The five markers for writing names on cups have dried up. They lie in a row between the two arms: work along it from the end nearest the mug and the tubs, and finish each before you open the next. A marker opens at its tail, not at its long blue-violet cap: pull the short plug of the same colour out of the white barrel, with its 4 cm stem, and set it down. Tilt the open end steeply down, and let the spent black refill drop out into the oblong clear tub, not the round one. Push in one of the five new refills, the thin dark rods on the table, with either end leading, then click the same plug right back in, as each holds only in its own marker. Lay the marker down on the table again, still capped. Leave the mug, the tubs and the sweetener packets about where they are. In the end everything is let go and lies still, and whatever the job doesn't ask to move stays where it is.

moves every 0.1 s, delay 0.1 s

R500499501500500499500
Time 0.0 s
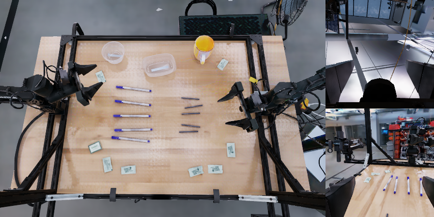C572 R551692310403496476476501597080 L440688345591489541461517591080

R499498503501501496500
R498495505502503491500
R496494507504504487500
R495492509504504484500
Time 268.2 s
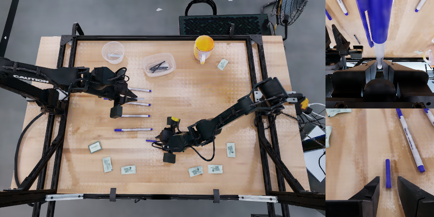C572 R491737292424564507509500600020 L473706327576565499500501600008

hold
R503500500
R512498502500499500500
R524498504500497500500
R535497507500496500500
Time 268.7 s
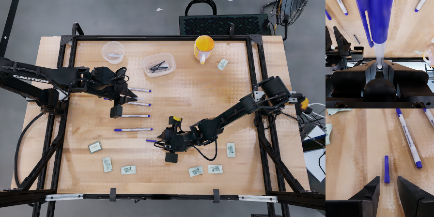C572 R496736293424564506508500600020 L473706327576565500500501600008

R543498508500495500500
R549499510501495500500
R552502512501495500500
R552505514500495499500
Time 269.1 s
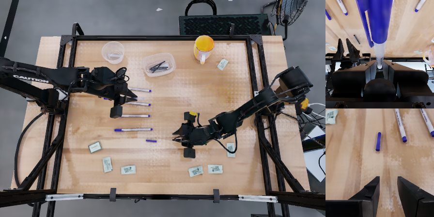C572 R515735297423564501501499600020 L473706327576565500500500600008

R548507514500496499500
R542508512500496499500
R532507509500497500500
R519504506
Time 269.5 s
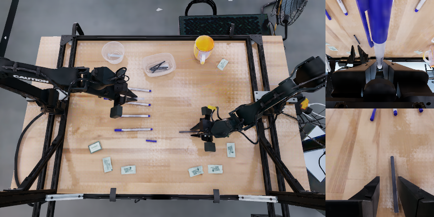C572 R530737301424565497496500600020 L473706327576565500500500600008

R508502503
hold
hold
hold
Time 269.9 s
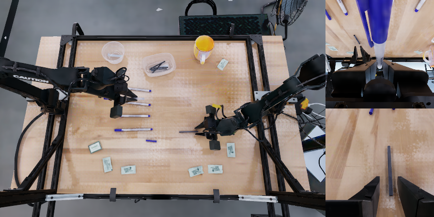C572 R533738302424565497495500600020 L473706327576565500500500600008

hold
R499505502
R498509503
R499511503
R500510501
R500508501
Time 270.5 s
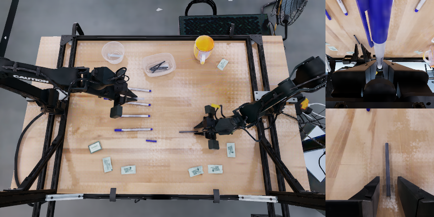C572 R533741304424564497496500600020 L473706327576565500500500600008

R500505500
R500504500
R500505500
R500505500
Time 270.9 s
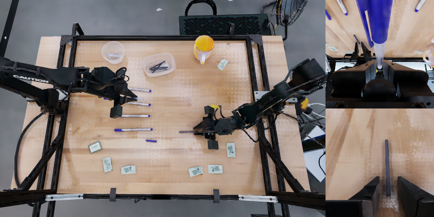C572 R532742303423563497496500600020 L473706327576565500500500600008

R501504500
R502503501
R502503501501500499480
R502503501501500498480
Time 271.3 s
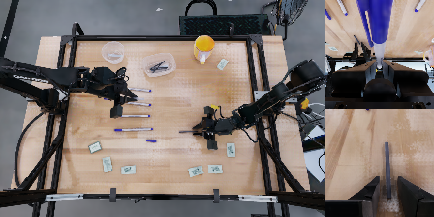C572 R532742304422563497497500600016 L473706327576565500500500600008

R502503500500499498490
R502503499
R502503500
R502503500
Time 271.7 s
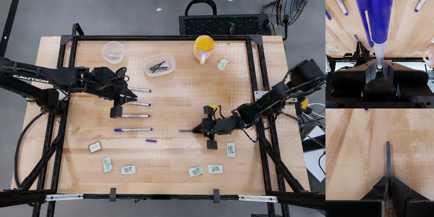C572 R532742304422563497496500600004 L473706327576565500500500600008

R502502500
R502503500
R502496500
R502490501
R502487500
R500485500
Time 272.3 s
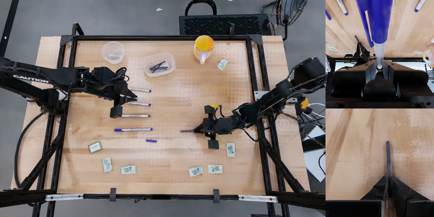C572 R533740304424565496495500600005 L473706327576565500500500600008

R499486500
R499492500
R499496500
hold
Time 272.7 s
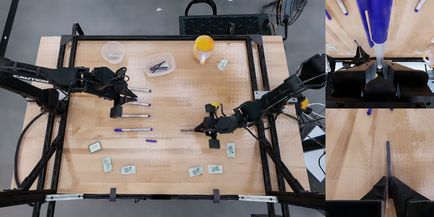C572 R533737304424565496495500600005 L473706327576565500500500600008

R499498500
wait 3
R495497500
R482490503500501500496
R466479509
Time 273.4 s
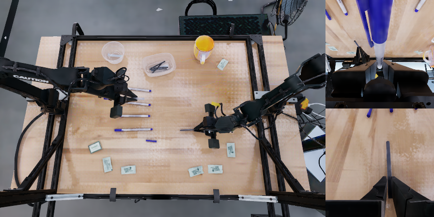C572 R530735304424565497496500600005 L473706327576565500500500600008

R454469516500502500496
R448460526501503500496
R449455534
R455453540500502500496
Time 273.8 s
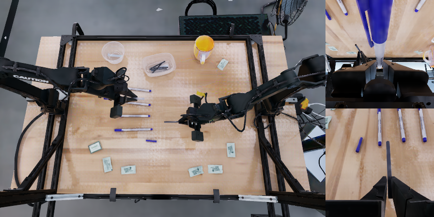C572 R510721313424565500500500600005 L473706327576565500500500600008

R464456541500502501496
R474463535
R485477523
R494492509
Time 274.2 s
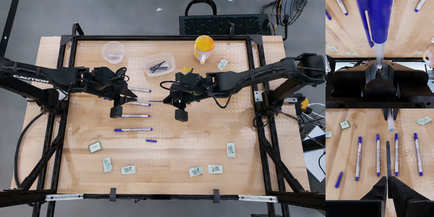C572 R499707326423564501501500600005 L473706327576565500500500600008

hold
hold
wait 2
R499501500500501501496
R497502500500501503496
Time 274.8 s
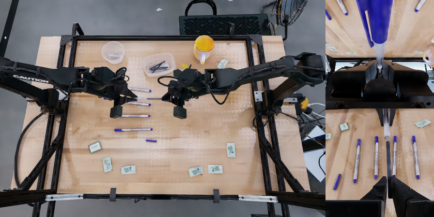C572 R498706327423564501501500600005 L473706327576565500500501600008

R496502499500500503496
R498501500
hold
hold
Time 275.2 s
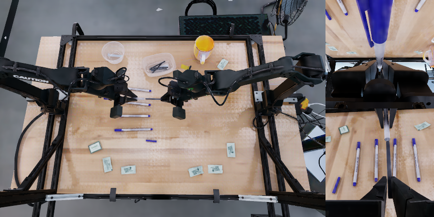C572 R497707327422562501502500600005 L473706327576565500500501600008

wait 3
R498500500
R496500499
R496499500
R495499500
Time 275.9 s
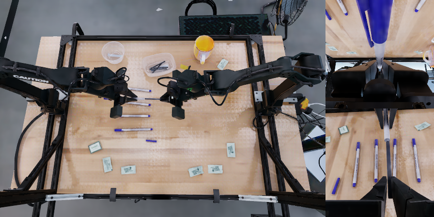C572 R496707327422562501501500600005 L473706327576565500500501600008

R495500500
R496500500
R498500500
hold
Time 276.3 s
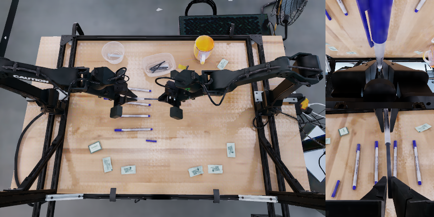C572 R495706327422562501501500600005 L473706327576565500500501600008

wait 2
R494500500
R488500500
R485499500
R485499500
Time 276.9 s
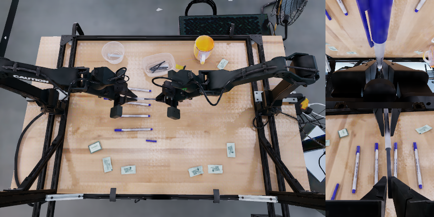C572 R491706327422562501501500600005 L473706327576565500500501600008

R485500501
R487500501
R487500500
R486499500
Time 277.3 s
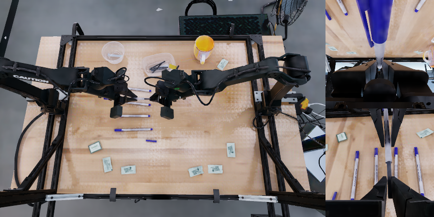C572 R485706327422562501502500600005 L473706328576565500500500600008

R488500501
R493499501500500501516
R498500500500500501516
R500501500500500500513
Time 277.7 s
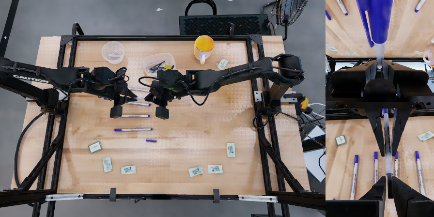C572 R482706327421562501502500600017 L473706328576565500500500600008

hold
hold
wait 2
R505500500
R508500500
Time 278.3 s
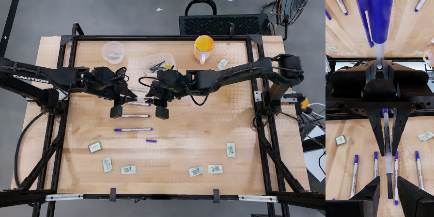C572 R483707327422562501502500600019 L473706328576565500500500600008

R510500500
R509499499
R509500500
R508500500
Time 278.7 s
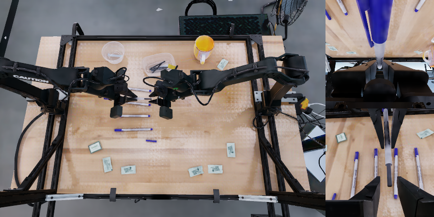C572 R486707327422562501502500600019 L473706328576565500500500600008

R507500500
R506500500
R506500500
R505499499
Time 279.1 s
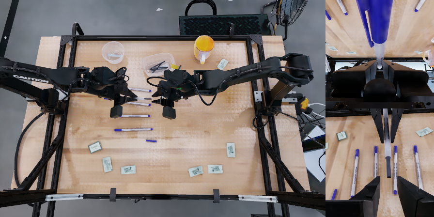C572 R489707327422562501502500600019 L473706328576565500500500600008

R505499499
R505499500
R505500501
R503501500
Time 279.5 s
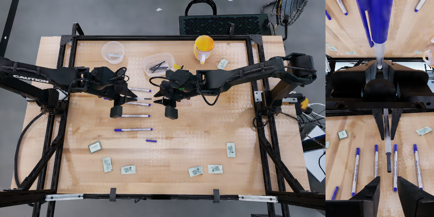C572 R491706327422562501501500600019 L473706328576565500500500600008

R504496500
R505490500
R503492500
R501497500
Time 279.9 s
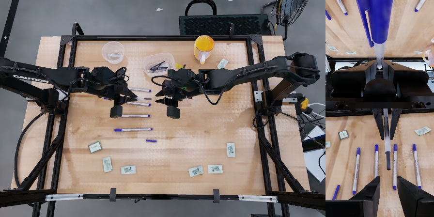C572 R492704327421562501501500600019 L473706328576565500500500600008

hold
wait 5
R497506493
R490526473499501498500
R485550450499503496500
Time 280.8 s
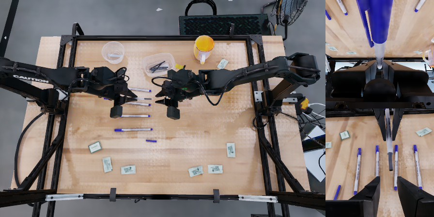C572 R491706325421562501501500600019 L473706328576565500500500600008

R489566433499505496500
R498568428500505498500
R506561438500504500500
R508539460
